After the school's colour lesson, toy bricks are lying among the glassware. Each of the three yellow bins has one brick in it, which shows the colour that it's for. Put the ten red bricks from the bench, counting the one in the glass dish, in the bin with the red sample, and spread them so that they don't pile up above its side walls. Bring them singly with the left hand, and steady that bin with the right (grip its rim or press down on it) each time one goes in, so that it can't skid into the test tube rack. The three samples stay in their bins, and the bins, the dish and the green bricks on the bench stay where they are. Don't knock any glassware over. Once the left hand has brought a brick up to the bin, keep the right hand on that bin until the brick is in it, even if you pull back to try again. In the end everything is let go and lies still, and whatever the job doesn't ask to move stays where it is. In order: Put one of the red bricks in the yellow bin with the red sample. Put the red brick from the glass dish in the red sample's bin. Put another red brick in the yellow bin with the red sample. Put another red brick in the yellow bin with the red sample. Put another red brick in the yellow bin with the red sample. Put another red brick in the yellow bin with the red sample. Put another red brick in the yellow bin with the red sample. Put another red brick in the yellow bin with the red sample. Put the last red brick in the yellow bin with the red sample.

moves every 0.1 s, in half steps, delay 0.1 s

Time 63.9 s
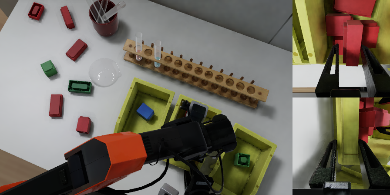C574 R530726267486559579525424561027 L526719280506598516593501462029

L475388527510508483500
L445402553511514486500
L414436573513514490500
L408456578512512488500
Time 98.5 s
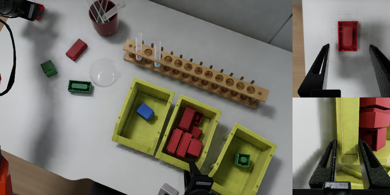C574 R530726267486559579524424561027 L417727381514590540595500468054

L503530507
L501522506
L500510504502498499465
L500502504502498499465
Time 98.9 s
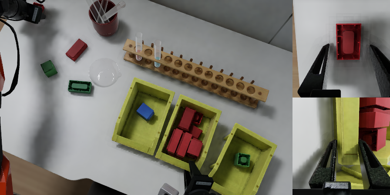C574 R530726267486559579524424561027 L418733382514591540595500468048

L500500500500500500477
L498498501500500500489
L498496501500498500490
L500498500500498500490
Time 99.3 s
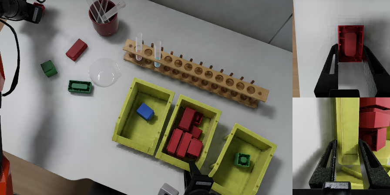C574 R530726267486559579524424561027 L418733383514591540595500468031

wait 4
L498476501503500501490
L498454501
L495410493509502500490
L491380491513502501490
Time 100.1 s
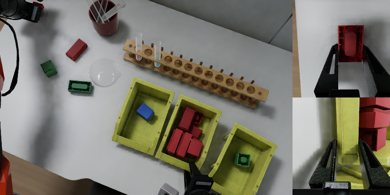C574 R530726267486559579524424561027 L418729382514591540595500468031

L506372458511504500490
L518380433506506499490
L546408405502506499490
L567426400501506497490
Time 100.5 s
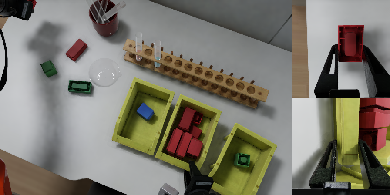C574 R530726267486559579524424561027 L419711373515590542594500467031

L592448392501508497490
L603458391499510498490
L612470392498510496490
L616474396498510496490
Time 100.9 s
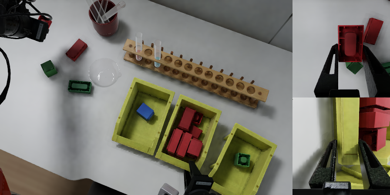C574 R530726267486559579524424561027 L435705353518591539593497464031

L619484397499512498490
L622488400497512499490
L625494401497512499490
L626496405497514497490
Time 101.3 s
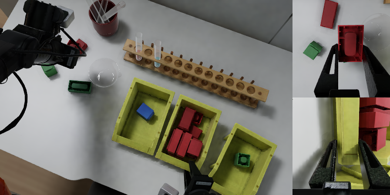C574 R530726267486559579524424561027 L456704335520591535592495461031

L629500406497514497490
L630500408497514499490
L632502409497514499490
L635504410497514499490
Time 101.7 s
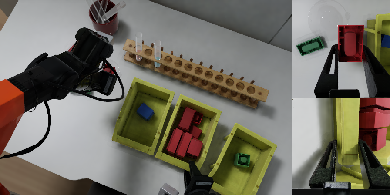C574 R530726267486559579524424561027 L479704318523592532590492457031

L637508413497514499490
L637510413497514499490
L639514419497514499490
L641518423497512499490
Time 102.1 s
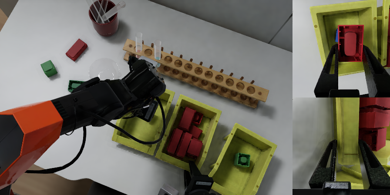C574 R530726267486559579524424561027 L504703303527592529587490452031

L637524433496512500490
L632528442496512502490
L604530467496508502490
L579532485499506503490
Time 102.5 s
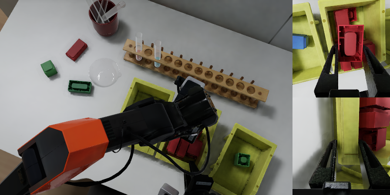C574 R530726267486559579524424561027 L529704291530592526584487447031

L546530499
L530524509
L515518509
L509510509
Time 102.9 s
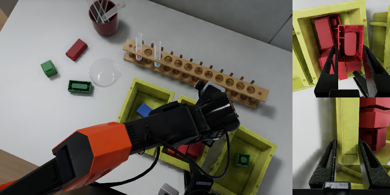C574 R530726267486559579524424561027 L537708291530592525583488446031

L502506505
hold
hold
hold
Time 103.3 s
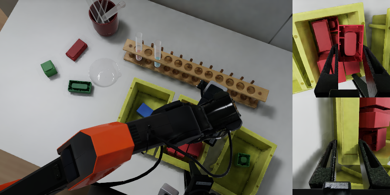C574 R530726267486559579524424561027 L538708291530592525583488446031

hold
L499512503498500501490
L499524503
L498540501499502503490
L497546497
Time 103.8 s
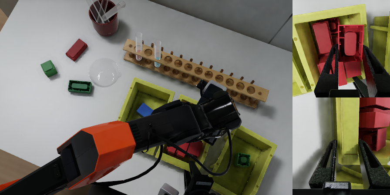C574 R530726267486559579524424561027 L538711292530592525583488446031

L497534497497500503490
L497528499
L502524499
L502524499
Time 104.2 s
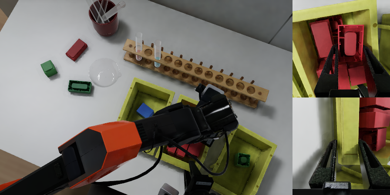C574 R530726267486559579524424561027 L538717292528593524583489446031

L498524496499502503490
L499520498
L499518498
L499518498
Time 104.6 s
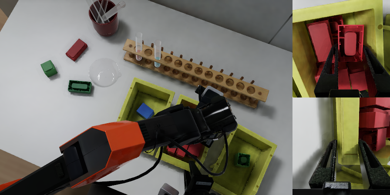C574 R530726267486559579524424561027 L538721292528593524583489446031

L497516499499500503490
L500508500498500501514
L500506500498500501507
hold
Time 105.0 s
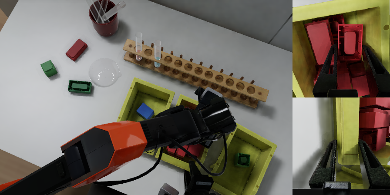C574 R530726267486559579524424561027 L538723292527593524583490446036

hold
hold
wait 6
L500486500
L500472500
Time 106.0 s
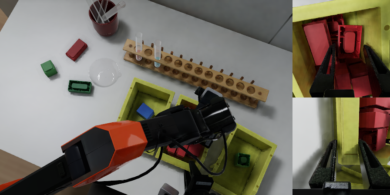C574 R530726267486559579524424561027 L538723292527594523583490446037

L503428501502500495500
L505390502505500491500
L474380525510500487500
L440392546511500486500
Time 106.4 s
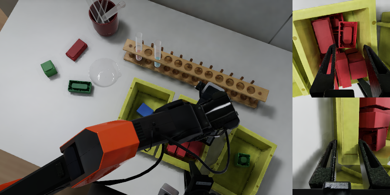C574 R530726267486559579524424561027 L537711292528593524583489445037

L397434563510500493500
L382456574511498495500
L369480575512498497504
L366492577511498500500
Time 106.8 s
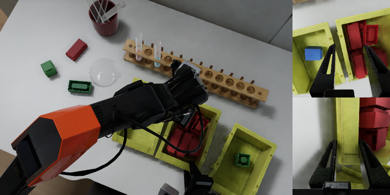C574 R530726267486559579524424561027 L520702304532590529581490442038

L362502578511496500515
L364506582510496498513
L361514581510496498508
L362518583510494498500
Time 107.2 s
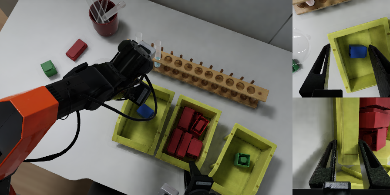C574 R530726267486559579524424561027 L496704318533588534580494440052

L361524581508494499500
L363528580508496499500
L365532581509496500500
L367536581509494500500
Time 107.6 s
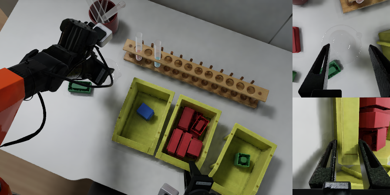C574 R530726267486559579524424561027 L472709333535585539578497438053

L384542569506494499500
L399546558504494498500
L428546540
L452544530502496499500
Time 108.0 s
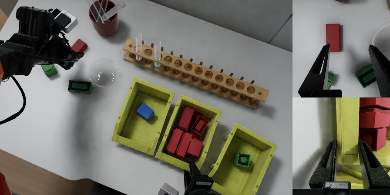C574 R530726267486559579524424561027 L452715346535582545579499439053

L477534517
L489526505
L497514499
L499506498
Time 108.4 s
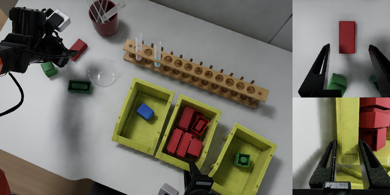C574 R530726267486559579524424561027 L448720349535582546580500440053

hold
hold
L506518504
L510534509500502500500
L513550510
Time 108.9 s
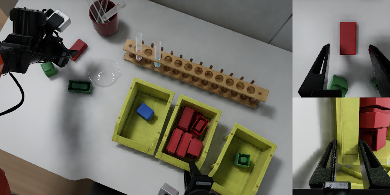C574 R530726267486559579524424561027 L448721350535581547580500440053

L513556510
L513550510
L510542509
L509530509
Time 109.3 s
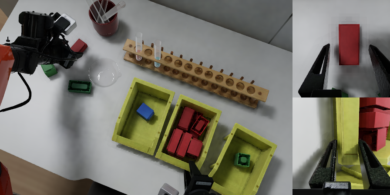C574 R530726267486559579524424561027 L450730352536582545579499439053

L508520508
L504510505501500502465
L503504503503500501465
L502500504503500501478
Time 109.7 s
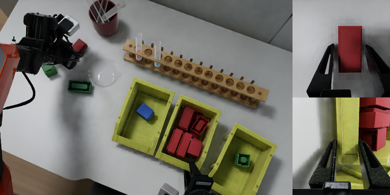C574 R530726267486559579524424561027 L451733353535582545579500439036

L503500501500498500489
L502500499498498501489
L502500499500500500489
hold
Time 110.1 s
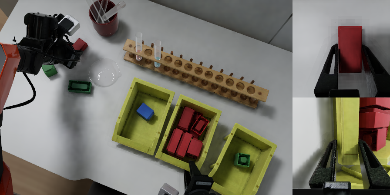C574 R530726267486559579524424561027 L451733353535582546579500439031

hold
hold
hold
L498478501
L498454501504500500490
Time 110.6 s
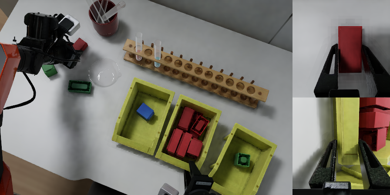C574 R530726267486559579524424561027 L451733353535582545579500439031

L493414499508498499490
L490382498510498498490
L498356477510496498490
L508340459510494498490
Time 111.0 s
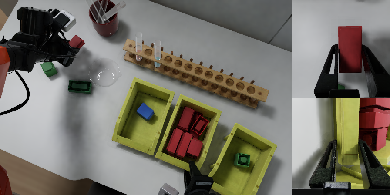C574 R530726267486559579524424561027 L451720350535582546580500440031

L538356437507492497490
L566374427507494497490
L594412417504498498490
L610438412500498500490
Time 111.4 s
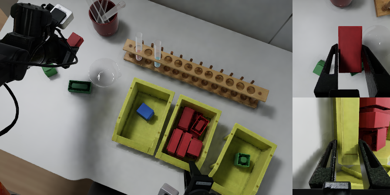C574 R530726267486559579524424561027 L457698339531581549584500446031

L624462410500498500490
L633476411500500500490
L639488410500502500490
L641496414500502500490
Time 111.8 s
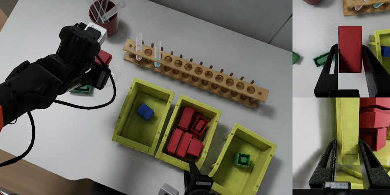C574 R530726267486559579524424561027 L478692324527582551588500452031

L642510415498502501490
L642520415498500501490
L642532420499500503490
L643540422497500503490
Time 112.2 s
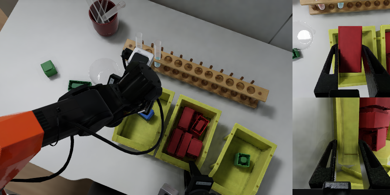C574 R530726267486559579524424561027 L503691309526581552590499457031

L637552429497498503490
L631562436498498505490
L606568453
L586570466498500505490
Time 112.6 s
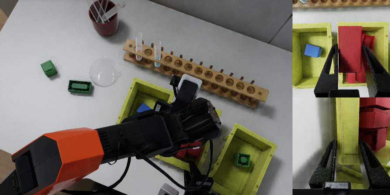C574 R530726267486559579524424561027 L527697297525581553591498459031

L555564482
L541554493499498503490
L522540499
L512524503
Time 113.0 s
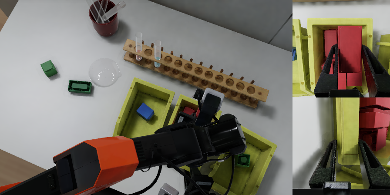C574 R530726267486559579524424561027 L537707294523582552592499460031

L505512502
L501504502
hold
hold
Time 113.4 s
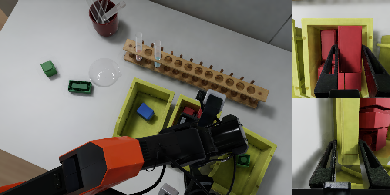C574 R530726267486559579524424561027 L538709294522582552592500460031

hold
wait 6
L500510500
L500522500
L498534501
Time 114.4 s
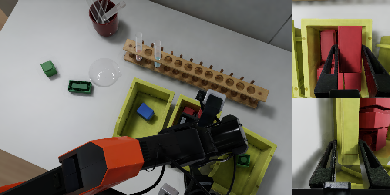C574 R530726267486559579524424561027 L539710294523582552592499460031

L496538502
L496536500
L497526499
L496520502
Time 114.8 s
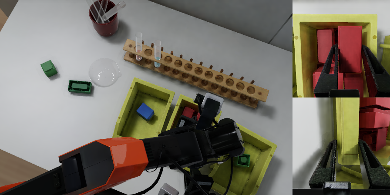C574 R530726267486559579524424561027 L539716294523582552592499461031

L498516505
L497514503
L499514503
L501518502
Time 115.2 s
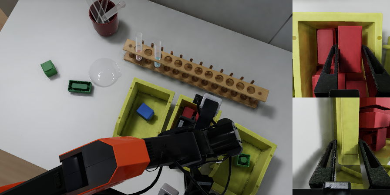C574 R530726267486559579524424561027 L538718295523582553592499461031

L501518502
L497512503501500502514
L493504505501500502507
L495502502
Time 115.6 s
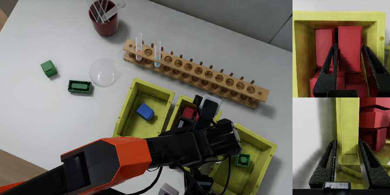C574 R530726267486559579524424561027 L538720295523582553592499461036

L496500502
hold
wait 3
L501482502
L501462502501500497500
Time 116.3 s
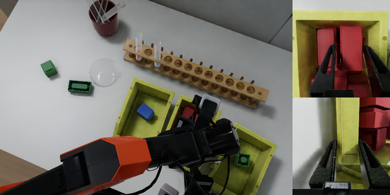C574 R530726267486559579524424561027 L538720295522582553592500461038

R500500500500500500514 L495426502501504493500
R501500502500500500512 L480398500501508493500
R502498499500500500515 L451398502501514493500
R502496499500500500507 L426414502501520493500
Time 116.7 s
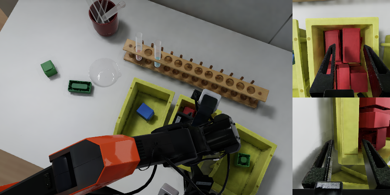C574 R530726267486559579524424561039 L535708295526581552590499457038

R502496495499500498511 L400436502500524496511
R504494489497500499507 L390442503498524496511
R502492484498498501515 L379444503499524498531
R502490479498498501512 L373444504501526497525
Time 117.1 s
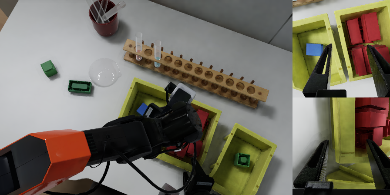C574 R530725267486559580525424560052 L518700295534582545580499440052

R503486472499500498525 L365448501501528497539
R505480467500500500519 L357452502502528499527
R506474458498500501528 L356458505501528502515
R508470455498500501519 L356466505499528503500
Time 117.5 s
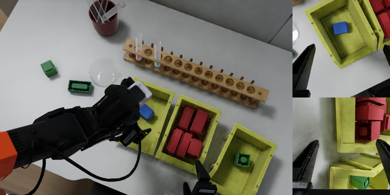C574 R531722262486559579525424561083 L493694294542584535563501423096

R504472459500498500510 L375476505497520503500
R504480465 L394482507496512502500
R503490477 L426488506496510502500
R502496486 L442494508496504502500
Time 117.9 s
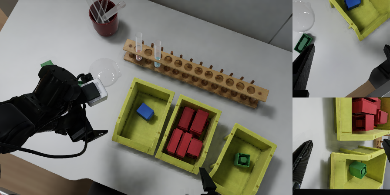C574 R532717256485558580525424560097 L472690294545586526548501412097

R500498491 L467496506
R501502493 L483498505498500501500
R500502496 L494498501
R500504496
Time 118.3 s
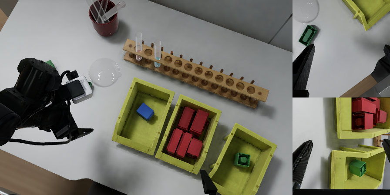C574 R532716255485558580525424560097 L466690295544587524547500412097

R500502496
R501502497
hold
hold
hold
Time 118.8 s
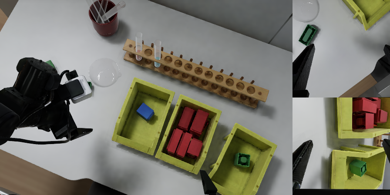C574 R532716255485559580525424561097 L466690295544587523546500411097

hold
hold
hold
hold
